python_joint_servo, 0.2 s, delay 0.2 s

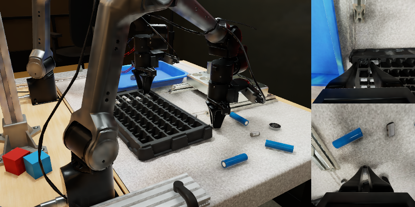R joints 14 110 -77 60 -1 21, 382 -188 16, 2 0 -100, -41 -91 -1, 11. L joints -32 103 -72 64 -1 -45, 299 99 45, 1 0 -100, 2 -100 0, 36. Camera -100 -707 375, 44 80 -40, 87 -48 0
right.servo_j([0.244, 1.923, -1.351, 1.051, -0.013, 0.375])
right.gripper.move(0.011)
left.servo_j([-0.564, 1.792, -1.250, 1.123, -0.022, -0.792])
left.gripper.move(0.036)

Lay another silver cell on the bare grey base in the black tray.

right.servo_j([0.246, 1.894, -1.397, 1.125, -0.011, 0.370])
right.gripper.move(0.005)
left.servo_j([-0.562, 1.776, -1.274, 1.162, -0.022, -0.784])
left.gripper.move(0.035)
